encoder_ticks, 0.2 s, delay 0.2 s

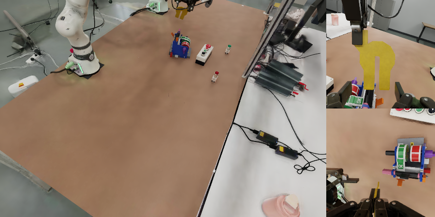R joints 26 28 15 -77 24 102 18, 473 -6 331, -31 37 -88, 21 -87 -44, 5. L joints -94 -7 49 -140 -115 151 125, 399 62 292, 21 -89 -40, -93 -31 22, 74. Camera 859 -1163 863, -24 55 -80, 88 47 6
2342,2367,2214,1176,2319,3212,2251,5,979,1963,2603,458,745,3764,3473,74

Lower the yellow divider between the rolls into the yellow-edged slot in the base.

2342,2367,2214,1176,2319,3211,2251,0,984,1923,2597,442,776,3784,3471,74
